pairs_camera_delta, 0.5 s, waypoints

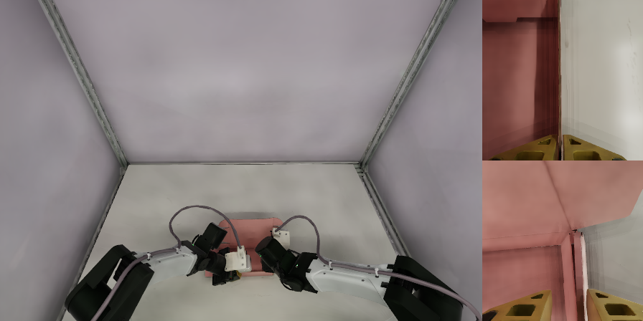R 101 318 819, -14 12 98, 98 13 12, 19. L -9 373 800, 63 54 56, 3 70 -71, 1. Camera 861, 1 -70 -71

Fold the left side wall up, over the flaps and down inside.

R: position x=+6 y=+14 z=+9 rotation rx=-0.2 ry=+6.8 rz=-7.6 grip=-8 | L: position x=+0 y=+0 z=+0 rotation rx=+0.1 ry=+0.1 rz=+0.0 grip=-1
